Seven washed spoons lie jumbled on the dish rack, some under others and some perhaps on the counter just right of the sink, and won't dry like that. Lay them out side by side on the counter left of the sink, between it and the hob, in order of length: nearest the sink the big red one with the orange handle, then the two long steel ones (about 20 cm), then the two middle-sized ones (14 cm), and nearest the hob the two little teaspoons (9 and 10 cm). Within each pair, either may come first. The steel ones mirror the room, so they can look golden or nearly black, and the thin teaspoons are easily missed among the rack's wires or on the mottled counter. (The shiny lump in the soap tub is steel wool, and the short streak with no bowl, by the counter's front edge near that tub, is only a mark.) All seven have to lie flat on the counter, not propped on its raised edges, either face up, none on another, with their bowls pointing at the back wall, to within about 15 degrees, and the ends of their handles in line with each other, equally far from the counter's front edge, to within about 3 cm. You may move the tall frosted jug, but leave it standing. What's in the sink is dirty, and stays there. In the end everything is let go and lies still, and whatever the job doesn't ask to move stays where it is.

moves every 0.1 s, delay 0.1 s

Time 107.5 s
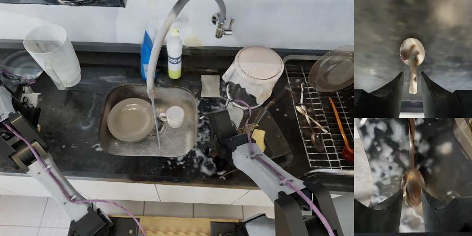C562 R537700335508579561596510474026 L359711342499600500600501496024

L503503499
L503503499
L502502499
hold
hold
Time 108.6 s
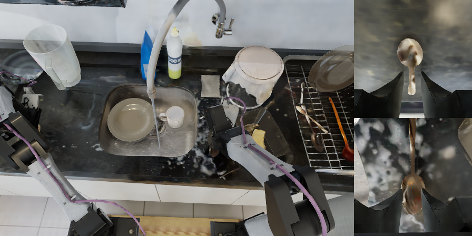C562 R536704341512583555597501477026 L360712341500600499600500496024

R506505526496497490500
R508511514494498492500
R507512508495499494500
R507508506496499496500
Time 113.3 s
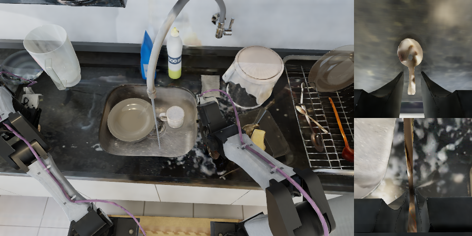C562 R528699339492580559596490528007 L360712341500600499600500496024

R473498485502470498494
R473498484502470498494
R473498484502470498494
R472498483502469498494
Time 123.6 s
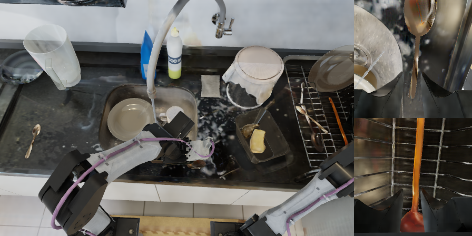C562 R656692348497582557600497509025 L498704319535593507501507400024

R511509489497506501500 L516489503502506496500
R509508489497505501500 L513489503502505497500
R509507489497505500500 L512489502502505497500
R509507489497504500500 L512489502503504497500
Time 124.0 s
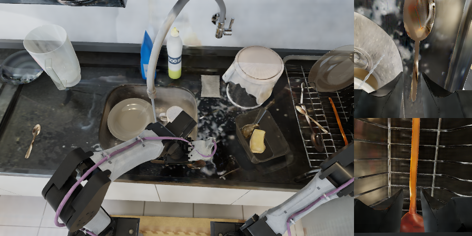C562 R657692348498583556600498508025 L499704319535594506499507400024

R508507489497504501500 L512489503503504496500
R508507489497504501500 L511489503503504496500
R506506490497504501500 L509490503502503497500
R503504493498503501500 L506492502502503498500
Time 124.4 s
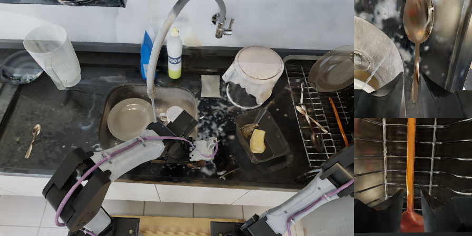C562 R659693346499583555600498505025 L501703319537593506497508400024

R500502497 L504495501
R498501499 L501497500
R498501499 L500498500
L500498500
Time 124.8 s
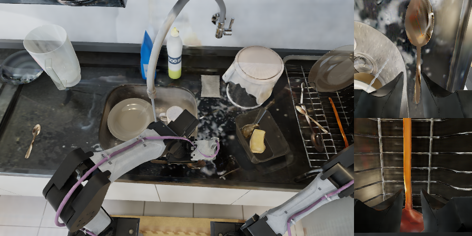C562 R659694345500584555600498503025 L502702319538592506495509400024

L500498500
L500498500
L500498500
L500498500
L500498500
L500498500
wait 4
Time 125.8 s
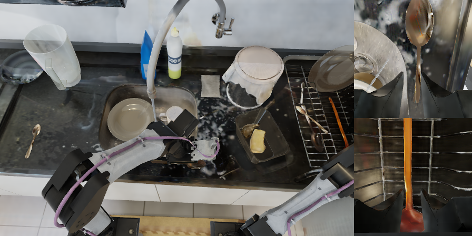C562 R659694345499584554600499503025 L502701319538592506495509401024

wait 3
R499506503499501501500 L499511499497499503500
R497513505497502503500 L498521499494499505500
R497520504496502504500 L497528498492499507500
R499526504496502504500 L495534495491499508500
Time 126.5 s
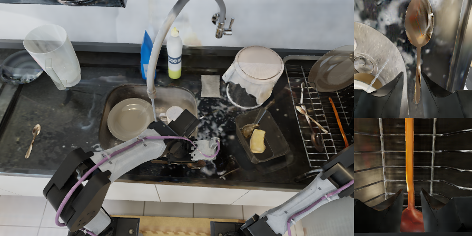C562 R658697345497585553600502502025 L502704319536593504495507400024

R501521504497501502500 L493532494491499508500
R501515505498500501500 L494528494492499507500
R502510505 L494524495494499506500
R502509505499500500500 L495520496495499505500
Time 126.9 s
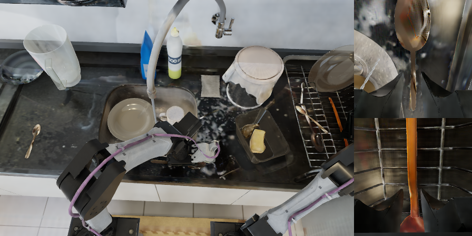C562 R657703344494586550600506501025 L501710318530595498494500400024

R502506506 L496517497496499504500
R502504506 L496516497496499504500
R503501506 L497514498496499503500
R503499506 L497513498497499503500
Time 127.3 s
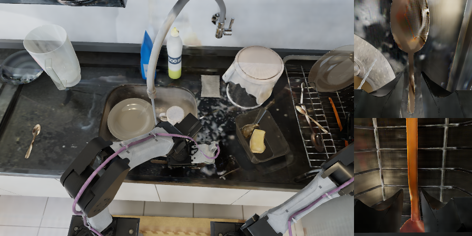C562 R657704344493587549600508500025 L500711317529596497494499400024

R503498507500499498475 L497513498497499503475
R503499507501500498475 L497513498497499503475
R502499506501500498489 L497513498497499503491
R501500505500499499489 L496513497497499503493
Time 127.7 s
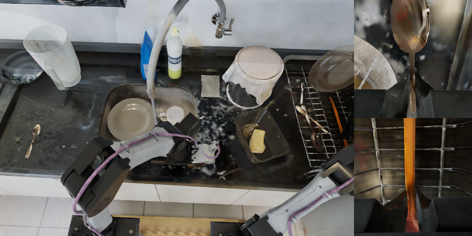C562 R658704344494587550600507500012 L501711318529596497495498400007

R500501504500499499489 L496513497497500503493
R501500505 L495513496497500503493
R501495505501499498490 L497505498499500501493
R501490505502499497490 L498497500501500499493
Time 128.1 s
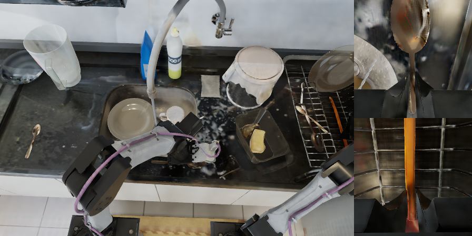C562 R658704344494587549600507500012 L501711318529596497495498400007

R502481505503499496490 L500488502504500497493
R503472506504499494490 L502479504506500495493
R503464506505499493490 L503471505508500493493
R504456506507499492490 L504464507510500491493
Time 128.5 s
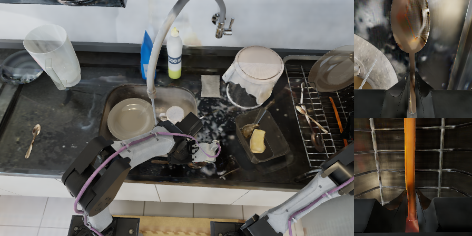C562 R658704344494587549600507500012 L501710318530595498495499400007

R504453507507499491490 L503468505509500492493
R504451506507499491490 L502475504507500494493
R503457505507499492490 L500484502505500496493
R503464504506499493490 L499487501504500497493
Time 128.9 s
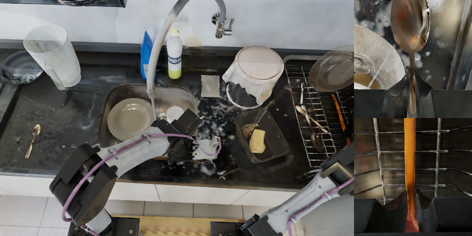C562 R658699345497586551600503500012 L503704319536593504496506400007

R502469503505500494490 L499488501504500497493
R501473502504500496490 L499488501504500497493
R500474501503500496490 L499489501504500497493
R499474501503500496490 L499489501504500497493
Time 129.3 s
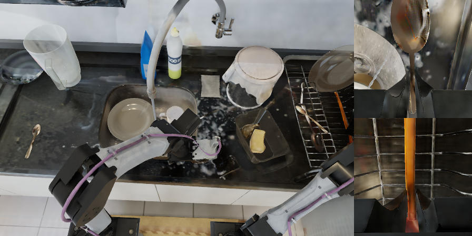C562 R659698346499585552600501500012 L503703320536593504496506400007

R499476501503500497490 L498492500503500498493
R499483501502500498490 L498497499
R499495500 L498501499
R499503500 L498501500
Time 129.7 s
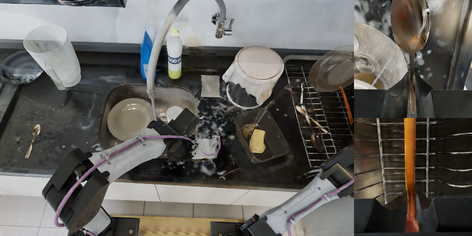C562 R659691346502584555600497500012 L503701320539592507496509401007

R500504500
R500503501
R500503501
R501503501
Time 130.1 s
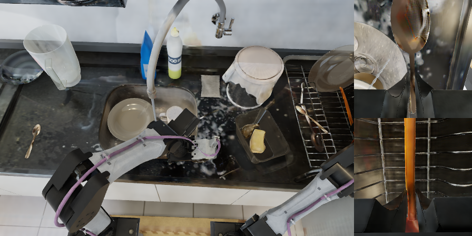C562 R659691346502584554600498500012 L503701319538592507496509400007

R501503501
R501504500
R500505500
R500505500
R500505500
R489500497499496501490 L491501498500497500493
R478495493499493500490 L483501497501493501493
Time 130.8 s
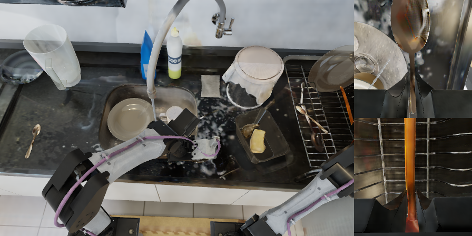C562 R659690346502584555600497500012 L502701319538592507496510401007

R465490489499489500490 L474501496501489501493
R459479488500486498490 L469501498502486501493
R472472494503488496490 L477501499501488501493
R471471494504488495490 L477502498500488501493
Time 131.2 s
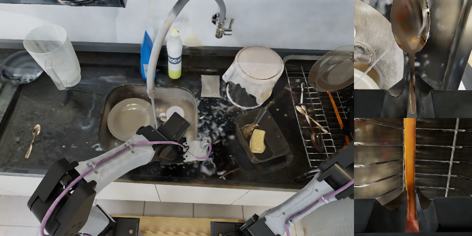C562 R649689343495586551600499510012 L494701318537592513504513401007

R465478489502487497490 L474503498500486501493
R471486490501489498490 L479503499500489501493
R469484491502488498490 L478502500500488501493
R463484488501487498490 L474502500500487501493
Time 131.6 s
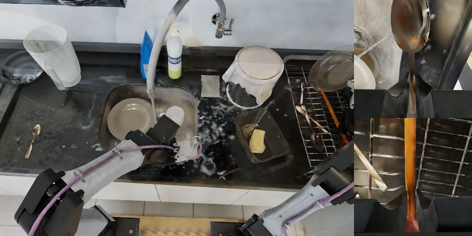C562 R641685341492586551598497519012 L487701317535592518514514402007

R456482486500486498490 L466503499500484502493
R453480487501484498490 L466503500500484502493
R454482486501484497490 L466503500499484502493
R455487485501485498490 L465504500498484502493
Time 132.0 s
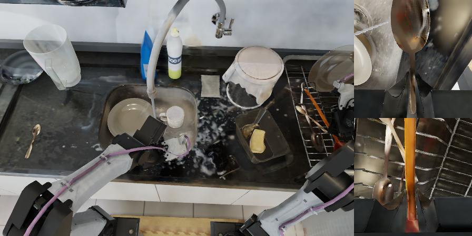C562 R629681339487586549595497531012 L478701317531592524526516405007

R454490484500485498490 L465504500498484502493
R454492484500485498490 L464504500497484502493
R454493484500485498490 L465504501497484502493
R455494484500486498490 L465504502497485501493
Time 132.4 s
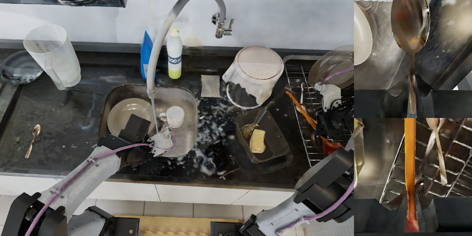C562 R613677335481587545589495546012 L465701319525592529543517411007

R455496483499486497490 L466504503497485501493
R456499482499486497490 L466504503496486500493
R457501481498487497490 L468504504496487500493
R458502481498487497490 L469503505496488499493
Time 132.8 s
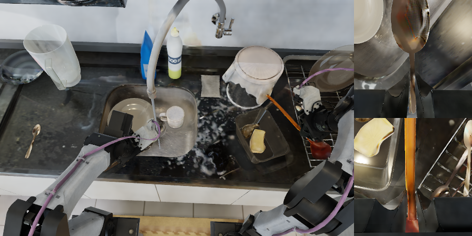C562 R598676333476588542581494558012 L453702322519593533558516420007

R459504481498488496490 L471503507496488498493
R459505480498488496490 L471502509496488498493
R461506480498488496490 L473500512497489497493
R462506482498488496490 L474496516499489496493
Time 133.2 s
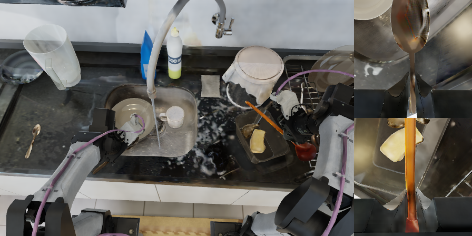C562 R583676330473589538572493569012 L442703323513594533570515430007

R462507482498489496490 L474495518499489496493
R462508482498489496490 L474496518499489496493
R463509482499490496490 L473496518499489495493
R464509483499490496490 L473496518500488495493
